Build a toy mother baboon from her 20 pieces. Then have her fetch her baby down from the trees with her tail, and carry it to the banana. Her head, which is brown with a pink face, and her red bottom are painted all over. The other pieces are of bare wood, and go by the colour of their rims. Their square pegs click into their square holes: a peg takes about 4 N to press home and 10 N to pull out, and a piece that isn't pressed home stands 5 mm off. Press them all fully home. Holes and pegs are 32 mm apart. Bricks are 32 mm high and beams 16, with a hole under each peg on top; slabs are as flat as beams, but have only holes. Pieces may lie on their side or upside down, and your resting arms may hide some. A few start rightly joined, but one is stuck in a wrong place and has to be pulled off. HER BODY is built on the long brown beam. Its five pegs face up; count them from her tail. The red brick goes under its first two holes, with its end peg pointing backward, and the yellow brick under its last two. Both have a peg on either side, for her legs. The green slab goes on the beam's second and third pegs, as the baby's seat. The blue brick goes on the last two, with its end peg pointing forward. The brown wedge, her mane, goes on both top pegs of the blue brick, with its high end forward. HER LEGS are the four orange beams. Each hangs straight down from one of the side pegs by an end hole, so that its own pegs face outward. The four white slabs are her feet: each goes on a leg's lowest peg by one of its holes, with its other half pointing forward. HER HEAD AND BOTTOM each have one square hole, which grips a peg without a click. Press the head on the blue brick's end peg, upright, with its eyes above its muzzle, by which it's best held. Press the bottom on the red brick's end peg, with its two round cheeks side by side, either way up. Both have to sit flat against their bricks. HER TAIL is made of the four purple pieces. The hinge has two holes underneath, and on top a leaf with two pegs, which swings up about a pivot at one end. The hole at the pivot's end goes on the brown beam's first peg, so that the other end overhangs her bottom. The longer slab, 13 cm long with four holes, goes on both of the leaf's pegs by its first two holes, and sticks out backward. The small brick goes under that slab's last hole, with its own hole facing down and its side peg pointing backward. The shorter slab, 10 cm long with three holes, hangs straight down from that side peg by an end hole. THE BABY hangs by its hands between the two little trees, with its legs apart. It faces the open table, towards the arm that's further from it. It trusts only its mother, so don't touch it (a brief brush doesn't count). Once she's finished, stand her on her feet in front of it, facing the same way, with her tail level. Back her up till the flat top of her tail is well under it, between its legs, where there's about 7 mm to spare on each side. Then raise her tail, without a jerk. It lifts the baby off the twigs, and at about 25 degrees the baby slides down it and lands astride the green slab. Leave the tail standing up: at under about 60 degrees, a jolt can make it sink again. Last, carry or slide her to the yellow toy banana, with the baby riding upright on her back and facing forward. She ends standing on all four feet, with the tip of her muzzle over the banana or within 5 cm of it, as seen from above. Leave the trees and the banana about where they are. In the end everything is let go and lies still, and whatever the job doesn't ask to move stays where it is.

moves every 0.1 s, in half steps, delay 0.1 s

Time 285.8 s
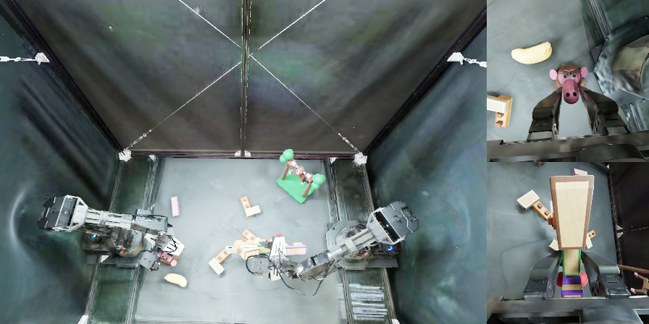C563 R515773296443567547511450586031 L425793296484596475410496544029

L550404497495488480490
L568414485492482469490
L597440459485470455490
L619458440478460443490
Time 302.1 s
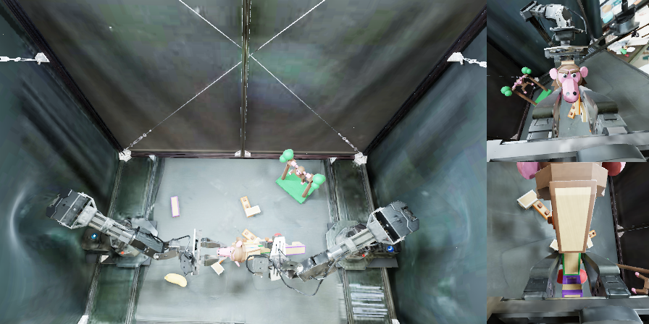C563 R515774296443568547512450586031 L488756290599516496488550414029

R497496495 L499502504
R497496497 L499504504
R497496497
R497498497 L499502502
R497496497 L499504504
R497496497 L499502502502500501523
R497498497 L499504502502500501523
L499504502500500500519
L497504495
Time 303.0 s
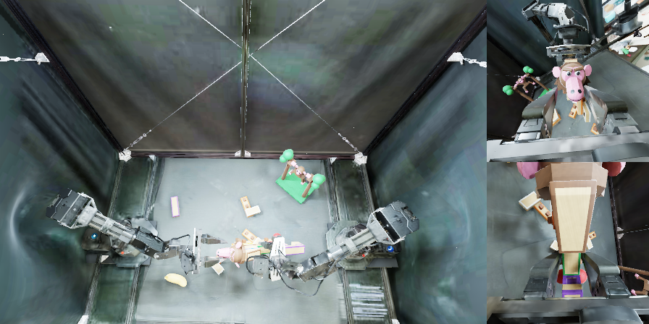C563 R514773295442567546510450586031 L488756291599515497490550414050

L498504491
L498504493
L498504493
L497504495
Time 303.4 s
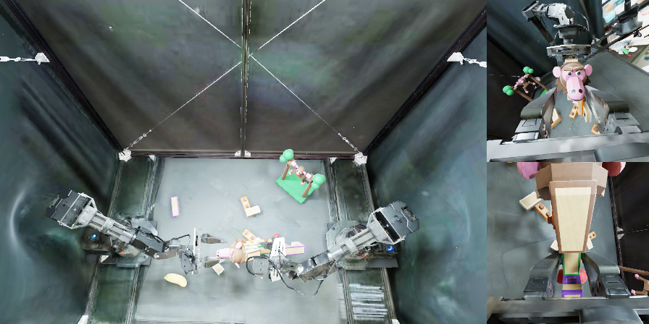C563 R514773295442567546510450586031 L488756291599515497490550414050

L497502495
L495500497
L490496497
L477494500
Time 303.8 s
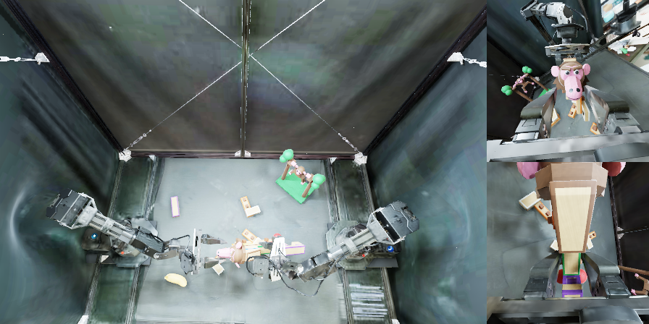C563 R514773295442567546510450586031 L487757290599516496489550414050

L467486502
R505492505500504500490 L451482500
R510486511 L438480500
R519470523500508500490 L444480485506506500500
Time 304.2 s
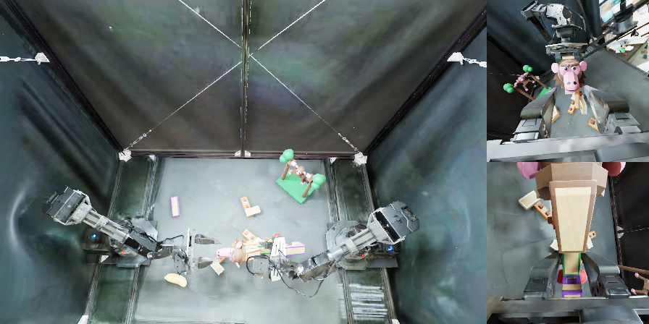C563 R515773296443568547511450586031 L479755290599516496488550414050

R526458534501510502490 L456484470512514503500
R540450544502514501490 L485490440523530508500
R549444550502514501490 L509496418532542510500
R559448552500516500490 L535502404544554514500
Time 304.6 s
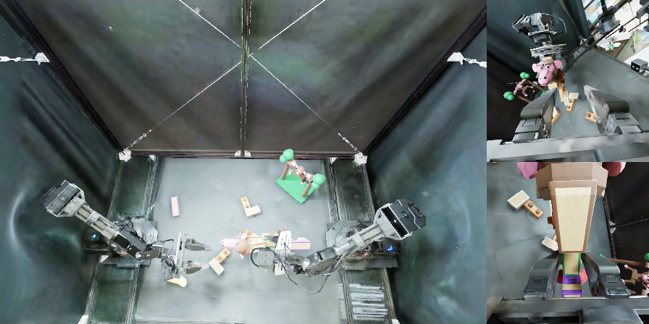C563 R522762304446566552519450584031 L475755278595524478468563429050

R563452552501516498490 L551512400554560514500
R562466547501514496490 L553532417560562518500
R558474540501512496490 L549544430561560520500
R544486530502510494490 L540560459564558525500
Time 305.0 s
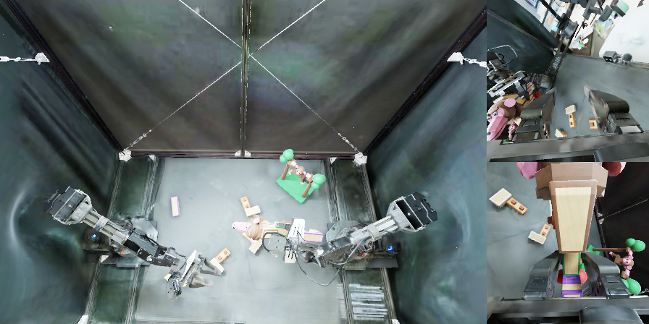C563 R532753312450567556526450583031 L481764263577547458440575474050

R532496521502506494490 L535566478563558527500
R516506510 L527574507562556531500
R509510506 L522576528560552532500
R503512503 L514578557558548538500
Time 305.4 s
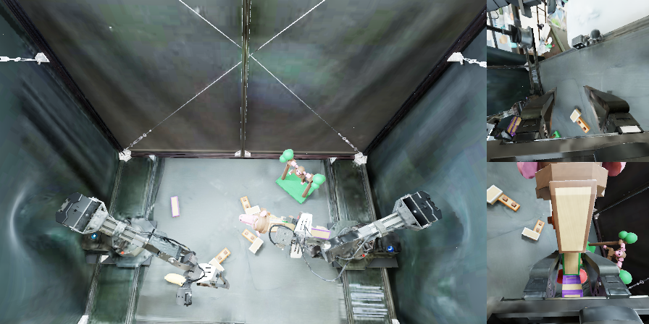C563 R534752313452567556528451582031 L484778264553574459426564521050

R503512503 L509578577560548540500
R503514503 L501570601558544546500
R501514502 L495562616558540548500
R499510502 L491552615549532544500
